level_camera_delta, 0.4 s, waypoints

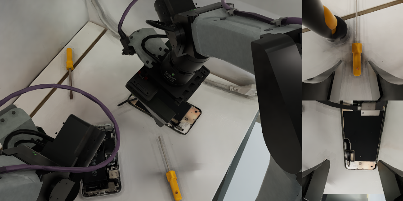R 39 664 438, -31 94 16, 58 5 81, 86. L -221 691 308, -56 61 56, 72 2 70, 42. Camera 710, 0 83 56, 100 0 0

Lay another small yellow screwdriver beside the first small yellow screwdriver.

R498491514507498502501 L500502499499500499499
